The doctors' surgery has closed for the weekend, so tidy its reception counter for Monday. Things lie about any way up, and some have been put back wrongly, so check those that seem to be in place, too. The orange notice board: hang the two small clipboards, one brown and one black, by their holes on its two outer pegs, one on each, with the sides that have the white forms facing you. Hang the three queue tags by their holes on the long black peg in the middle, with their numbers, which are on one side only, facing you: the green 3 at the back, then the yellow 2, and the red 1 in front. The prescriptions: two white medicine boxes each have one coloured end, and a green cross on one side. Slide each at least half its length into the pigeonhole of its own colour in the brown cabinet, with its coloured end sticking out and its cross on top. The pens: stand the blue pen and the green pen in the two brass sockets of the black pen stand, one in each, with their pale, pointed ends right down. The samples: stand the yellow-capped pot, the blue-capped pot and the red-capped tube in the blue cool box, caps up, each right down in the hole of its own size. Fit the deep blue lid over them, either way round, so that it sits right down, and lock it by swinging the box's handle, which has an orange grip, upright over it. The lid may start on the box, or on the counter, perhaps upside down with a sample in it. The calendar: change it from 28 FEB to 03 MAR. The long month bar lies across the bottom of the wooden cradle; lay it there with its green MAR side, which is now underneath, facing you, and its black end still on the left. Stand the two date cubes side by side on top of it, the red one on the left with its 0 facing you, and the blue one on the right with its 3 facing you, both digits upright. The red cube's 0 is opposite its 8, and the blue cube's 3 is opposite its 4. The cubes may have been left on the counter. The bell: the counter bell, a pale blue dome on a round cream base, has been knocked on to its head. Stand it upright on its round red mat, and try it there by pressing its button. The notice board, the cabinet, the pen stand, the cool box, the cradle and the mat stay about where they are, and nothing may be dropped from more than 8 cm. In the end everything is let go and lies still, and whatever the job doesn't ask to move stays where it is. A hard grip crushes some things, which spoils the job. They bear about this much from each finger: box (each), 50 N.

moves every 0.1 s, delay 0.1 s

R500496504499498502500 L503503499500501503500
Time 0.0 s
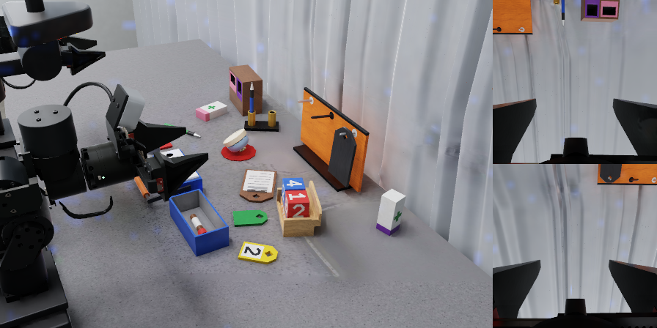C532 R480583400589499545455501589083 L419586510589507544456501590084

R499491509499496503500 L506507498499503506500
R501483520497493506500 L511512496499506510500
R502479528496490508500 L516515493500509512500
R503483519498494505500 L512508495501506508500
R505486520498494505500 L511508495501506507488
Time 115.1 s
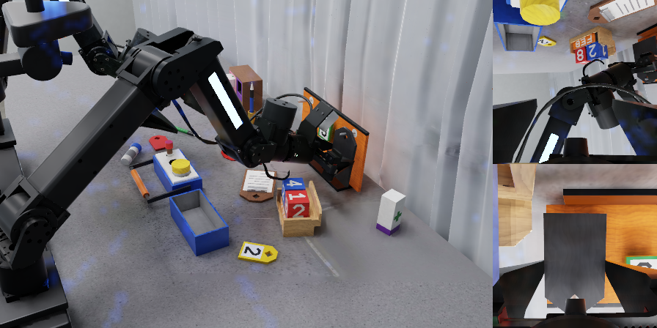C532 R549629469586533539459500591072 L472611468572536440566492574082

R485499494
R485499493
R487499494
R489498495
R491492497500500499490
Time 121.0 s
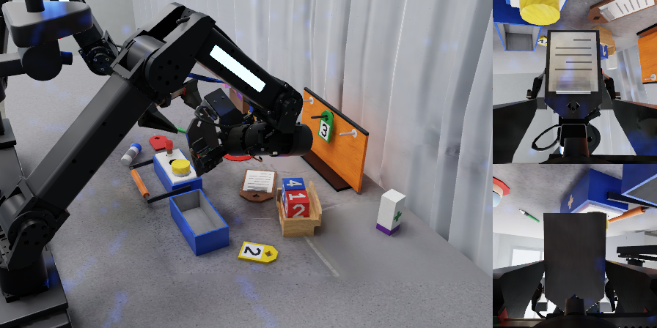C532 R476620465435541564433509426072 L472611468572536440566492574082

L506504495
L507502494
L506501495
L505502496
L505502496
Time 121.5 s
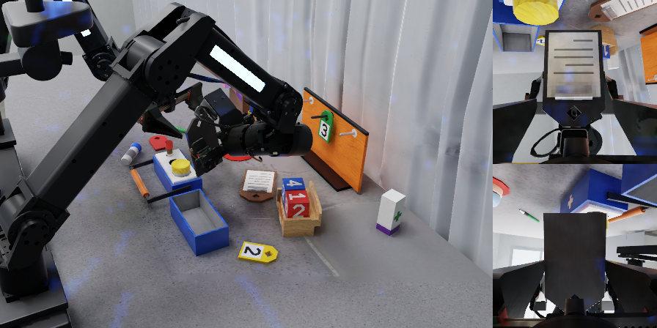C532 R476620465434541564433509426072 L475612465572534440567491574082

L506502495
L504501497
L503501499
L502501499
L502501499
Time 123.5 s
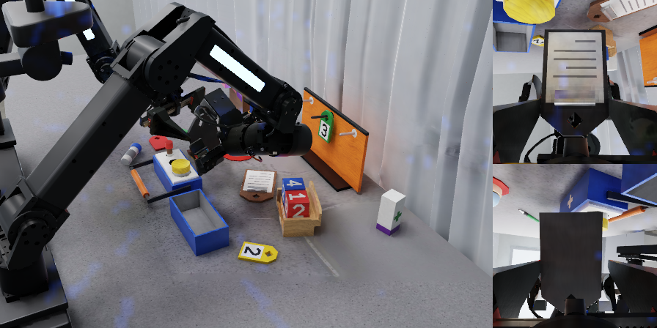C532 R476619465434541563434509426081 L477613464573535441565492575072

R509491489 L510502508500494502490
R510488483500500499500 L518504515500488504490
R502480478500501498500 L524506523500482505490
R492473476500501497500 L529510534501476507490
R488472480500500498500 L529515543504473508490
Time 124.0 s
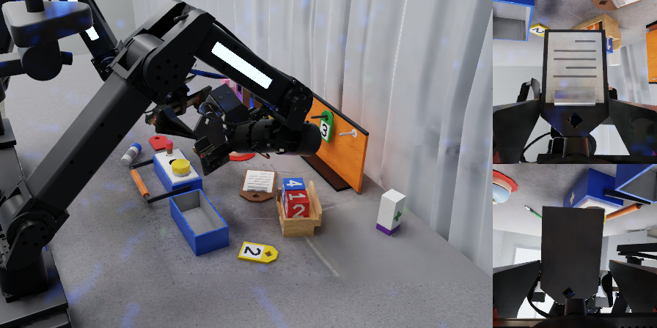C532 R481615459438542566432513428084 L481610460572531438566496575072

R477468484501499501500 L533523559507465511490
R473473490501499506500 L528529564509464511490
R472475496501498510500 L526532570512463511490
R471477501502497514500 L525535574513462511490
R470478501502497515500 L525535574513462511490
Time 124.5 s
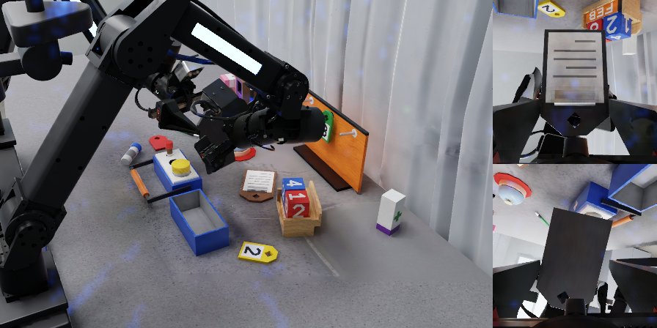C532 R483611453446551567433522429084 L483605454569526432570502572072

R470478501502497515500 L525535574514462510490
R470478501502498515500 L525536574514462510490
R470478501502498515500 L525536574514462510490
R470478502502497515500 L525535574514462510490
R470476502502497515500 L525534575514462510490
R470476501502497515500 L525534574514462510490
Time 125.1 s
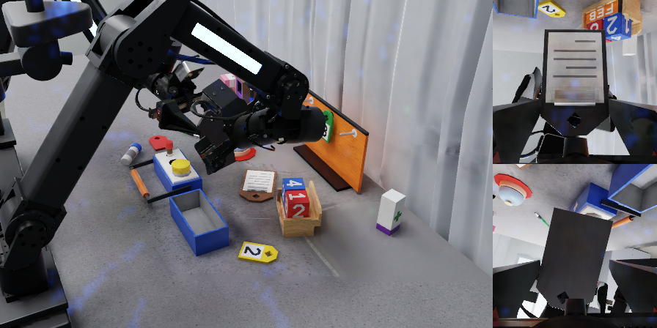C532 R483611453446552567433522429084 L484606454569526432570502572072

R469477502503498515500 L524535574514462510490
R469477502503498515500 L524535574514462510490
R470477502503498515500 L525535575514462510490
R500500500500500500500 L500500500500500500490
hold
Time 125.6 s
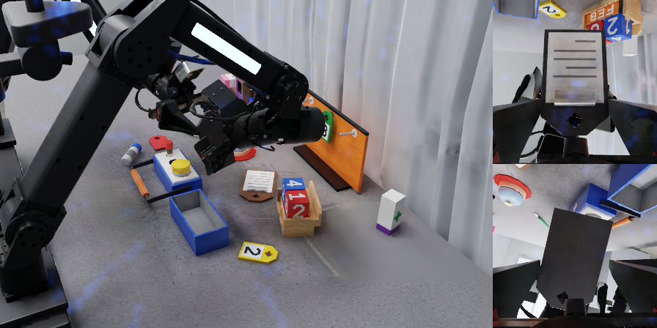C532 R483612453447552567433522429084 L483606454568526432570502571072

R498499501 L500503504
L501503504
R498499500 L501503504
L501503504
L501503504
R501499500 L501503504
R503499501 L501503504
R505498498 L501503504
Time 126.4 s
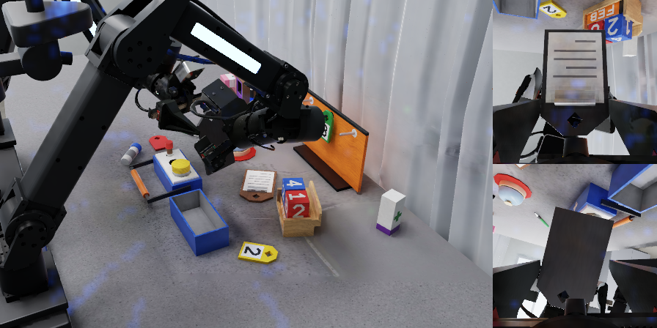C532 R483611454446552567433522429084 L483606454569526432570503572072

R507498494 L501503503
R512496488 L504501503500498501490
R516493483 L508501506500494502490
R502486481500499498500 L515502514500489503490
R486481481500498497500 L518503519500486504490
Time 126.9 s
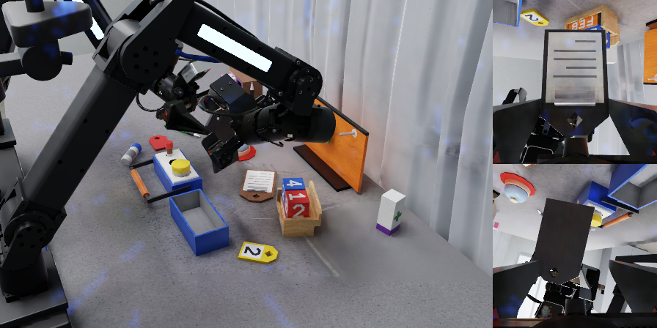C532 R486607450446551567433522429084 L487609460575531442560503580072

R483483486500498496500 L514502514500489503490
R482485488500498496500 L513502512499491503490
R478486488500498496500 L513502512499491503490
R474482488500498496500 L514502514499489503490
R483488492500499497500 L510500508499493502490
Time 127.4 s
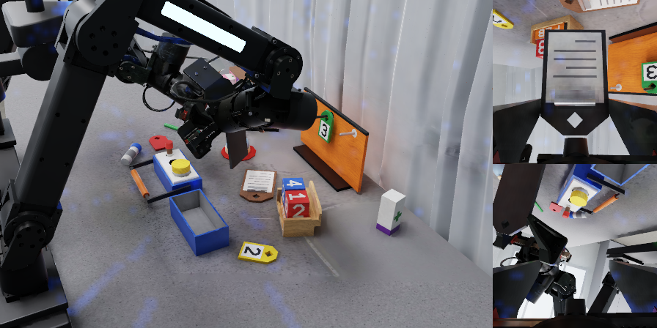C532 R476597444446551567436527428084 L494611469583537459542505591072

R483489492500499497500 L511501509499493502490
R479486490500499496500 L514502512500491503490
R475481490501499495500 L515503514500489503490
R480485491500499496500 L518504519500486504490
R484489492 L522505523500484505490
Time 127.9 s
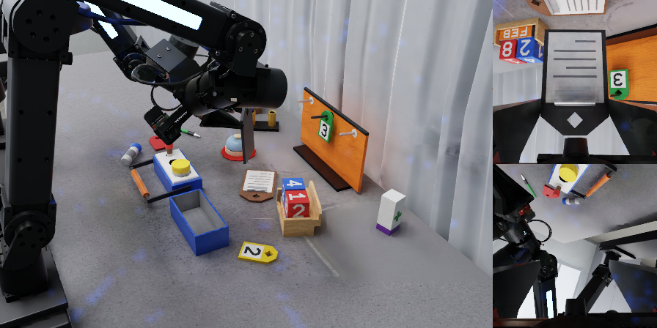C532 R465588440447552567440532427084 L500614478587543476524505597072

R492496494 L524506525500482505490
R499500497 L523507525500481505490
R502503498 L523508526500481505490
R503504498 L523507526500481505490
R503504498 L523507525500481506490
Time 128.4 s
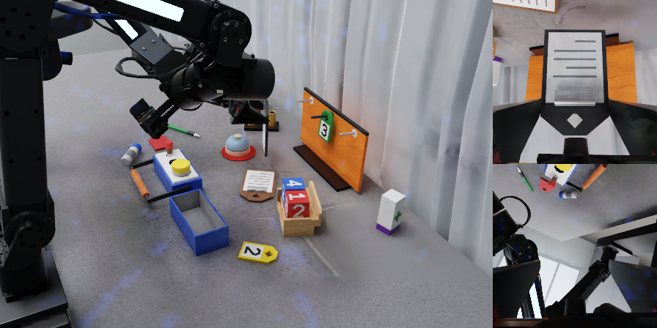C532 R461586439447552567440533427084 L511618492586551506492503600072

R503503499 L521507523499482506490
R502503499 L514505513499489504490
R502502499 L511505509499491503490
R502501500 L512504509499491502490
L512503509499491502490
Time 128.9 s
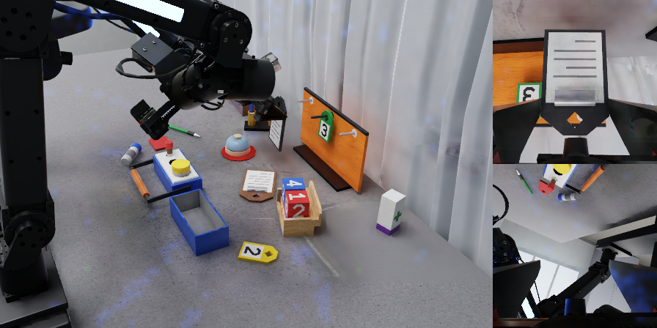C532 R461586439447553566440532426084 L518621503578557527468499595072

L509503505499494501490
L508502502499496501490
L508501502499496501490
L506500499
L506500499
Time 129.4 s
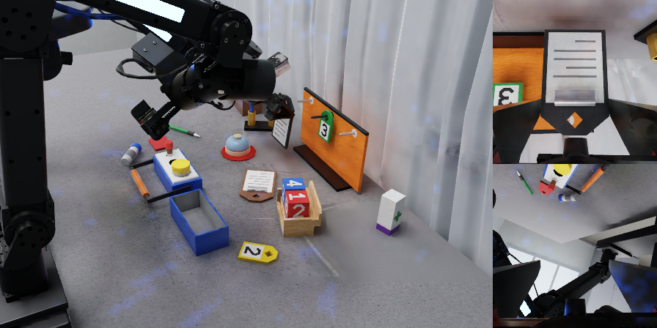C532 R462586439447553566440532427084 L522622507572559536457497590072

L508500498
L508500499
L508500499
L509500499
L507500497499503498490
